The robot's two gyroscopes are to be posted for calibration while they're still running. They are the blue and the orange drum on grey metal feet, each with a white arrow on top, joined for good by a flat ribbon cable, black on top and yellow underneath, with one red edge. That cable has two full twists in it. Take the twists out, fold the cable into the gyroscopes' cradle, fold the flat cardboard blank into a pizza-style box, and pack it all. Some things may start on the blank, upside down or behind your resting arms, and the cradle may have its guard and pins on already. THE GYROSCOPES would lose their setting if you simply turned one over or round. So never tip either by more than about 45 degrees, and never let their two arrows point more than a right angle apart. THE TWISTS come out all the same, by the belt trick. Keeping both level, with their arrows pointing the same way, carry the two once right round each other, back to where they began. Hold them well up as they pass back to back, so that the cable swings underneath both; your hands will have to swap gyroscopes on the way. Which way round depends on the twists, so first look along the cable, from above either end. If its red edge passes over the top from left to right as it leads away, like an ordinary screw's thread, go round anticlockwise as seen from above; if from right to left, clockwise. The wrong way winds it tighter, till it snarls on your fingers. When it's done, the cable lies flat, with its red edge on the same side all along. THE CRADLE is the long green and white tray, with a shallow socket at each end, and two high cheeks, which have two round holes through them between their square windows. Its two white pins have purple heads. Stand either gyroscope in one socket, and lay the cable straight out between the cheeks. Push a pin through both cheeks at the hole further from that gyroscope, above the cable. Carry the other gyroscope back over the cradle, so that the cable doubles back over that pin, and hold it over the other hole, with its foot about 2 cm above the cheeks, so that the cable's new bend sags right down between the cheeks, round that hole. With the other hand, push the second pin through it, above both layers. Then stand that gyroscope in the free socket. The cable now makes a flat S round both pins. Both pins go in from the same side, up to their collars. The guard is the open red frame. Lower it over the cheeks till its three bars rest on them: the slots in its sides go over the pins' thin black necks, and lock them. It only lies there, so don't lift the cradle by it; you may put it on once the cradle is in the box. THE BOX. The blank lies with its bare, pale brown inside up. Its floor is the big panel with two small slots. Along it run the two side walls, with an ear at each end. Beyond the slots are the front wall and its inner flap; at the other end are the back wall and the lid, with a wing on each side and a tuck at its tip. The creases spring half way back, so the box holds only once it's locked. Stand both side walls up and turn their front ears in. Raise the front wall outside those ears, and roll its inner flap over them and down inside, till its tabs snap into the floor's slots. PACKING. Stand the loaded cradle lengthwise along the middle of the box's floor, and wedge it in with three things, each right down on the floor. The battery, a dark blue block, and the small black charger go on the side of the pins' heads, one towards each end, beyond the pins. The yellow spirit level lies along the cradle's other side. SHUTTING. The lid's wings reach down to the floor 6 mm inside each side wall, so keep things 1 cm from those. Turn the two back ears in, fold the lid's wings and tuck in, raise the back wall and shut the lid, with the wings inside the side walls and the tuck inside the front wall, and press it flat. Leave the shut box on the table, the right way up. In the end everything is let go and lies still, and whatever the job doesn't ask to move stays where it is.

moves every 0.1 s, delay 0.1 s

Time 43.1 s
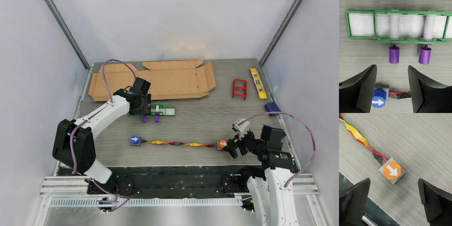C560 R569687319449562559575498566077 L466689361500587549600500500051

R502509494495502500500
R502508494495502500500 L500511500
R502508494495502500500 L501521500500501500500
R502508494495502500500 L501528500
R502508494495502500500 L501533498
R502508494495502500500 L501530498500502500500
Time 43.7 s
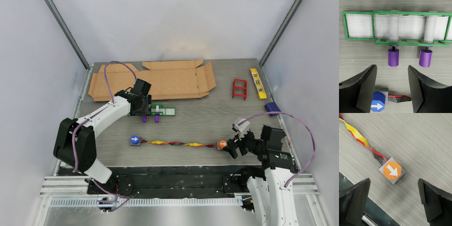C560 R569687319449562559575498566077 L466693361499588548600501500051

R502508495495502500500 L502521500
R502506496496502499500 L502517501
R503504498497502499500 L502516500
R503503499 L501518498
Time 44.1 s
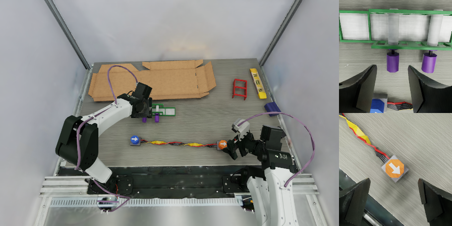C560 R569688318449564558575500566077 L466697362500587550600500500051

R503503499 L500520496
R503503500 L500519496
R503503500 L500519496
R503503500 L500516496
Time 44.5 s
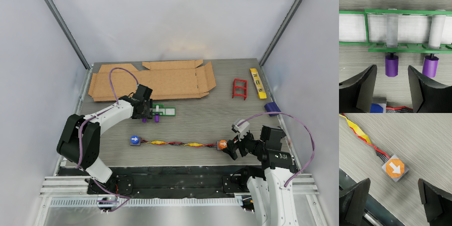C560 R569689318449564557575501566077 L467700362500587549600500500051

R503502500 L499513496
R503502500 L499510496
R503502500 L499509496
R502502500 L498510495
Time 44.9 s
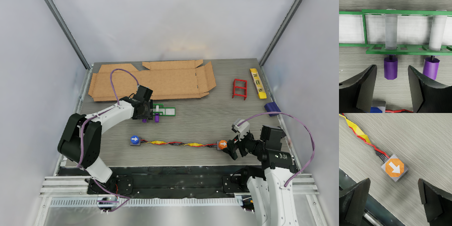C560 R569689318449564557575500566077 L467701362500587550600500500051

R502502500 L498510495
R502502500 L498510495
R502502500 L498510495
R502502500 L498510495
R502502500 L498510494
R502501500 L498510495
R502501500 L498510495
R502502500 L498510495
R502501500 L498509495
R502501500 L498509495
R502501500 L498508495
R502501500 L499507496
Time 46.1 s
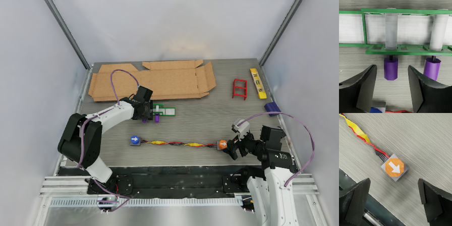C560 R569689318449564557575501566077 L467702362500587550600500500051

R502501500 L499507496
R502501500 L499507496
L499506496
L499506496
L499505496
L499504498
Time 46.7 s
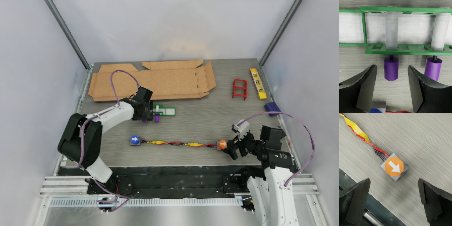C560 R570689318450565557576501566077 L466703362500587550600500500051

L499504498
L499504497
L499504497
L499504497499502500460
L499503498499502500460
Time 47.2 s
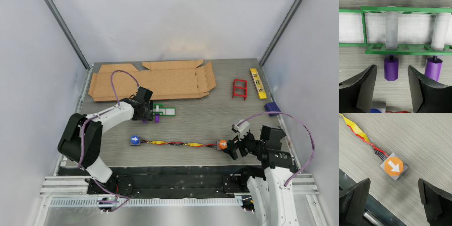C560 R570689318450565557576501565077 L466703362500587550600500500039

L500503498499502500462
L500503498499502500480
L500503498499502500480
L500503498499502500480
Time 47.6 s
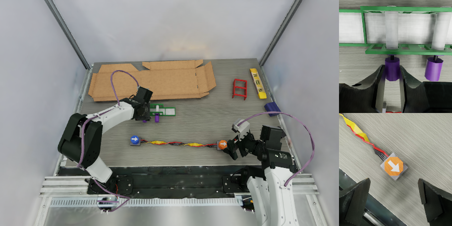C560 R570689318450565557576501565077 L466703361500587550600500499021

L500503498
L500503498
L500503493
L500503488
L500503483
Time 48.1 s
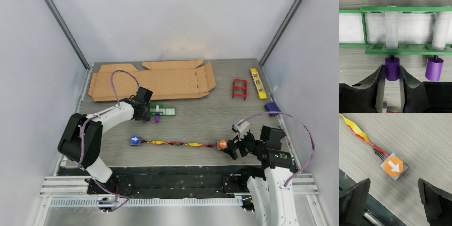C560 R570689318450565557576501565077 L466703362500586550600500498021

L500503478
L499502471
L499502467496500500490
L499501464496499500490
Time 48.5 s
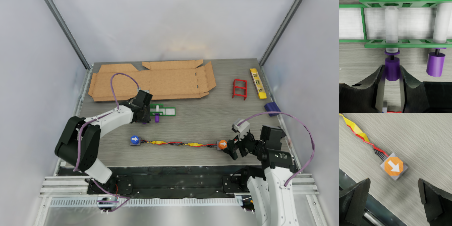C560 R570689318450565557576501565077 L466703358501585552600501497021

L499501464496499499490
L499500471497499499490
L498500473497499499490
L499499477497498499490
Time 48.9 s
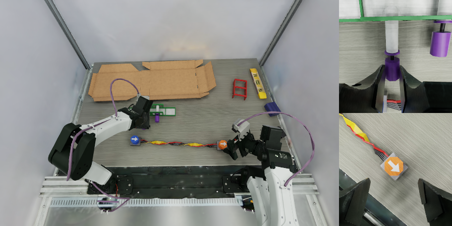C560 R570689318450565557576501565077 L466704350501586551600501496021

L499499477497498499490
L499501480497498499490
L499504483
L499503489
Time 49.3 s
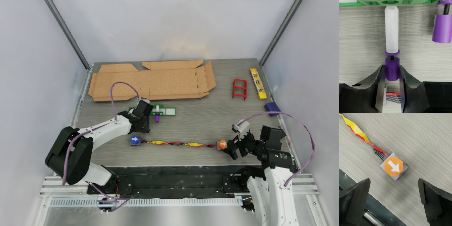C560 R570689318450565557576501565077 L466706345500587549600502496021

L500502493500498498490
L501501495502498497490
L502502496502498497490
L502501497502498497490
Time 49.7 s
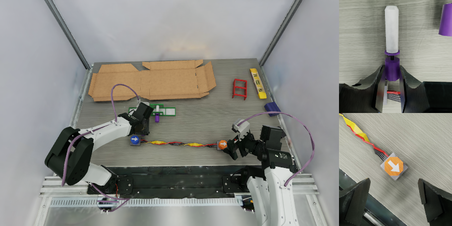C560 R570689318450565557576501565077 L465707344500587549600502496021

L502501497
L502502497
L502502497
L502502497
L502502497
L502502497
L502502497
L502502497500498498522
L502502497500498498522
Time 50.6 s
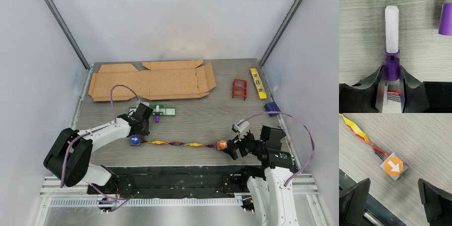C560 R570689318450565557576501565077 L465707344500587549600502496021

L502502497500498498520
L502500498
L502499499
L502499499
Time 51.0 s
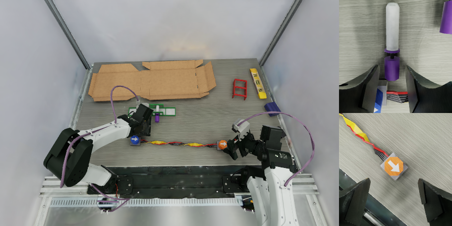C560 R570689318450565557576501565077 L466708343501587549600501496042

L502499499
L502498500
L501498500
L502481501
L503464501
L512455510
L522450522502499498500
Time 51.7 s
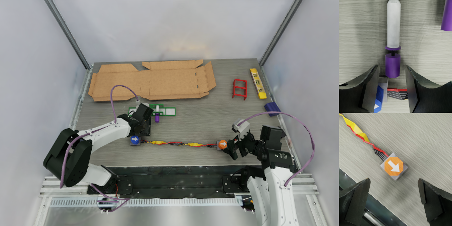C560 R570689318450565557576501565077 L466703343500588548600502497042

L528460528
L525477524
L519489518496498502500
L510493510497498502500
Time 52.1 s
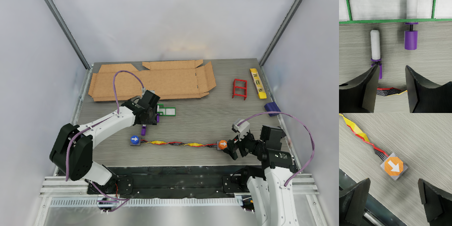C560 R570689318450565557576501565077 L476695353503587550600499495042

L508489511
L508487511
L511486513
L511488512
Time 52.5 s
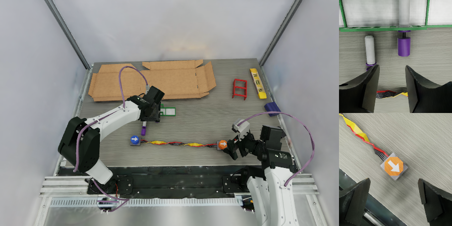C560 R570689318450565557576501565077 L479693356502587549600500496042

L508489510
L506490509
L505489509
L506489509
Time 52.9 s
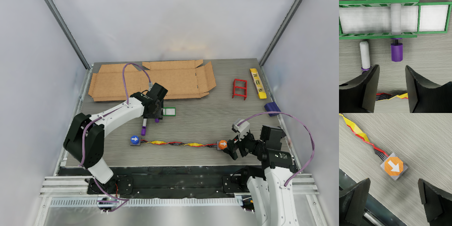C560 R570689318450565557576501565077 L482693359502588548600500496042

L506489508
L504490506
L501491504
L500491503
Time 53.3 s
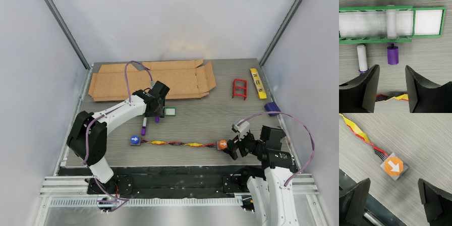C560 R570689318450565557576501565077 L483692360503588548600500495042

L500491503
L500491503
L500491504
L500491504
L500491504
L500491504
L500491504
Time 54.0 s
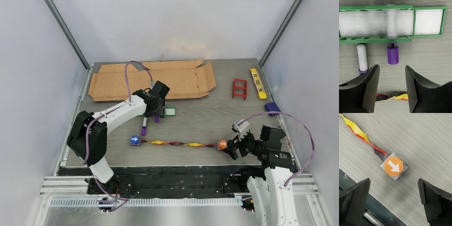C560 R570689318450565557576501565077 L483692360502588548600500496042

L500492503
L498495502
L498498500
L498499499
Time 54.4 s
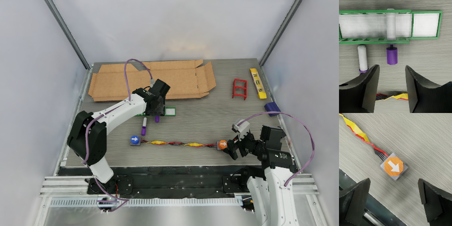C560 R570689318450565557576501565077 L483690361502587549600500497042

hold
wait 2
L499508501
L500517501
L500525501
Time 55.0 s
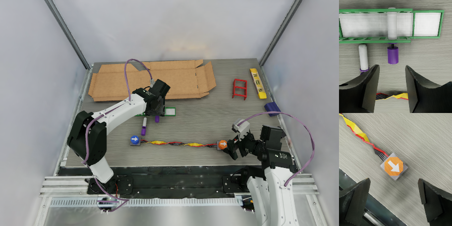C560 R570689318450565557576501565077 L483690361502587549600500497042

L500530500
L499529498
L500520500
L500516501
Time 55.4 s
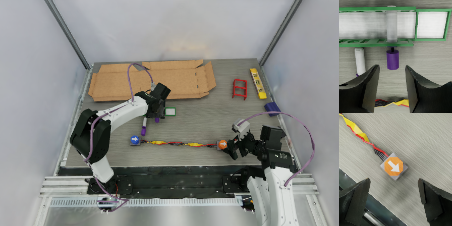C560 R570689318450565557576501565077 L483697361501588548600501497042

L500515500501499499500
L499518499
L498519498
L498519498
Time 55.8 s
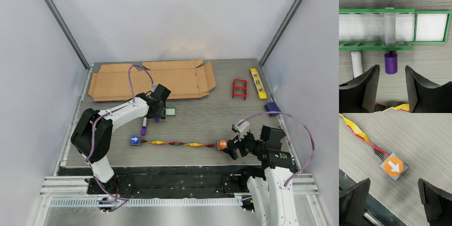C560 R570689318450565557576501565077 L484699361501587549600500498042

L498518498
L498514498
L498512498
L498509497
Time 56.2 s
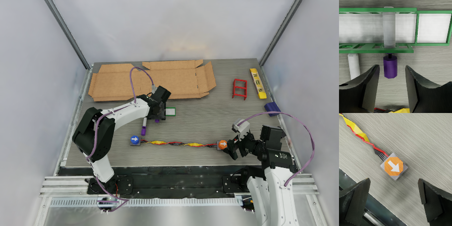C560 R570689318450565557576501565077 L484701362501587549600500498042

L497509497
L497510496
L497510496
L497510496
L497509496
L496509496
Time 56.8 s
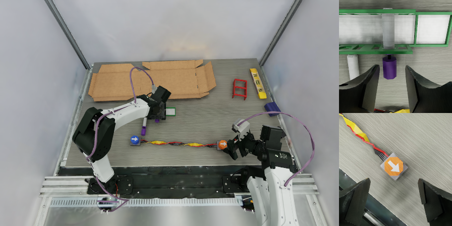C560 R570689318450565557576501565077 L484702362502587549600499498042

L497508496
L498506498
L498506498
L498506498
L498506498
L498506497
L498506497
L498506497
L498506497
L497506498
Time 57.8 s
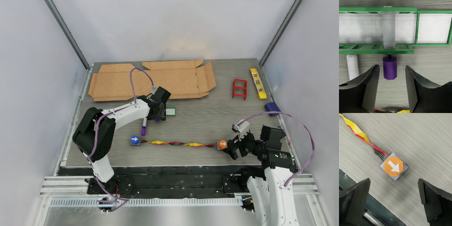C560 R570689318450565557576501565077 L484702361501587549600499498042

L498505498
L499502499
hold
L499501500501500500460
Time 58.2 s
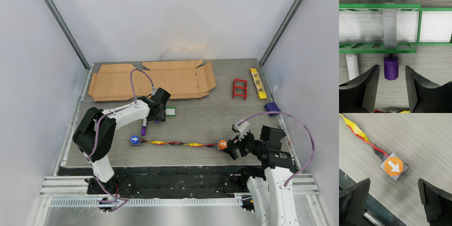C560 R570689318450565557576501565077 L484703361501587549600500498042

L499501500501500500460
L499501500500500500473
L500500500500500500479
L500500500500500500479
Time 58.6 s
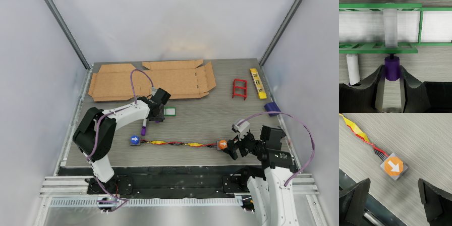C560 R570689318450565557576501565077 L483704361501587549600500498022

L500500500500500500479
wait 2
L500500495
L500500490
L500500485
L500500481
L499499474
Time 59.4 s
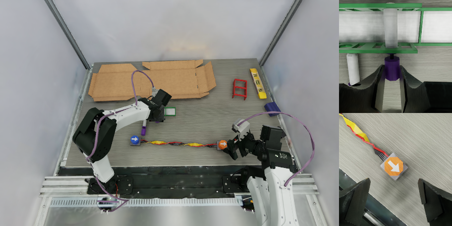C560 R570689318450565557576501565077 L483704359499586552600502499022

L499499469497501498490
L499498466497501498490
L499497467497500498490
L499496476
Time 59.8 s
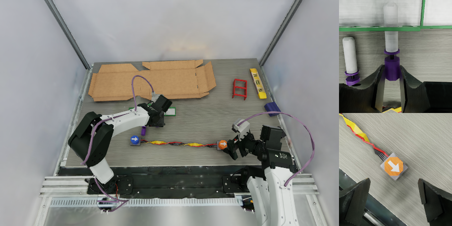C560 R570689318450565557576501565077 L483705352499586551600502498022

L499495479
L499495481
L499495480
L498498482
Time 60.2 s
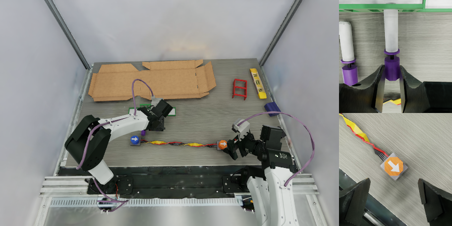C560 R570689318450565557576501565077 L484705346500587550600501499021

L498500487
L497500491
L499499495
L501499496
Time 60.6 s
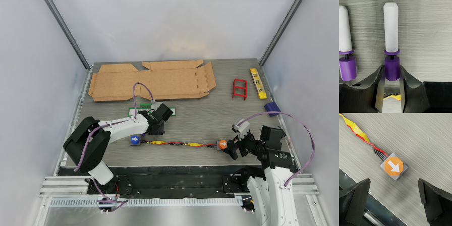C560 R570689318450565557576501565077 L483708343498588548600503499021

L502499498502500498490
L502499498
L502499498
L502499498
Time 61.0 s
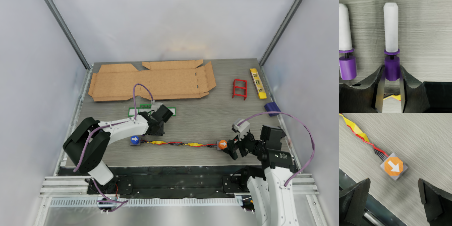C560 R570689318450565557576501565077 L483708343498587549600503499021

L502499498
L502499498
L502499498
L502500498
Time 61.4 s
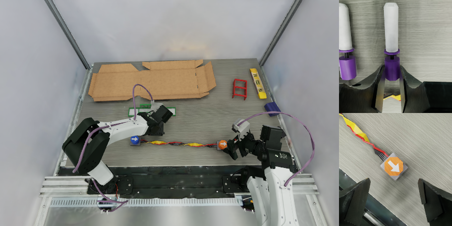C560 R570689318450565557576501565077 L483707343499587550600502499021

L502500498
L501500498
L501500498
L501500498
L501500498
L501500498
L501500498
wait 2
L501500499499501499522
L500499499499501499522
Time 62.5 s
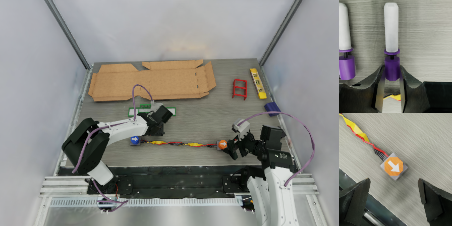C560 R570689318450565557576501565077 L483708343500587550600501499022

L500499499499501500520
L499498502
L498497503
L498497504
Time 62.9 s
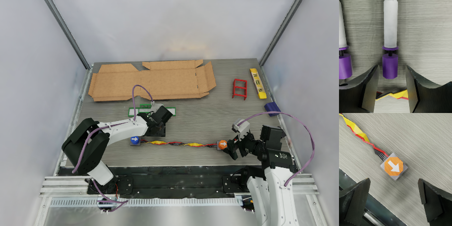C560 R570689318450565557576501565077 L484708342501588548600499498042

L497497504
L497497504
L497497504
L497474504
L497451503
L492442501505504500500
L490441501508509498500
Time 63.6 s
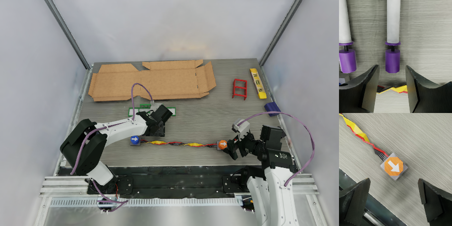C560 R570689318450565557576501565077 L484700342502587548600499498042

L479461493509515498509
L473480488508519500509
L468497485509522501512
L469500489511524500506
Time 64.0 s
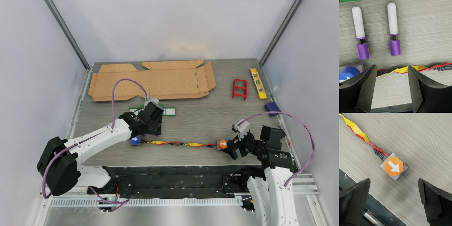C560 R570689318450565557576501565077 L477691337514583554598494483052

L474497493514526498510
L478493495516527496506
L480492496516529495510
L481493495516529496506
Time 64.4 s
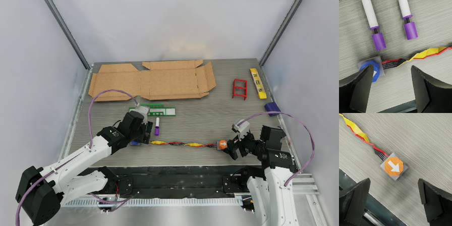C560 R570689318450565557576501565077 L467691332530575559592493462062

L483494494515529496510
L488495493514528497506
L492496493512525498500
L498497495508520499500
